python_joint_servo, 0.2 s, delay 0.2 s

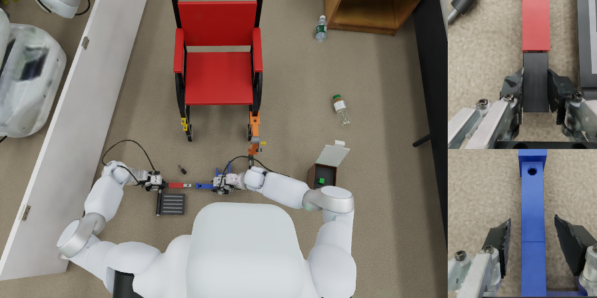R joints -16 69 -66 64 23 -5 -23, 373 94 33, 4 64 -77, 100 4 8, 41. L joints 43 -45 7 -55 9 -21 56, 368 323 20, 6 -52 -85, -100 -3 -5, 22. Camera 45 21 1440, 35 2 -94, 6 -100 0
right.servo_j([-0.282, 1.200, -1.144, 1.119, 0.403, -0.086, -0.400])
right.gripper.move(0.041)
left.servo_j([0.755, -0.792, 0.122, -0.967, 0.150, -0.366, 0.984])
left.gripper.move(0.022)

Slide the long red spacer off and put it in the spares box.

right.servo_j([-0.213, 1.123, -1.111, 1.358, 0.446, -0.256, -0.406])
right.gripper.move(0.042)
left.servo_j([0.790, -0.711, 0.089, -1.095, 0.087, -0.312, 1.029])
left.gripper.move(0.000)
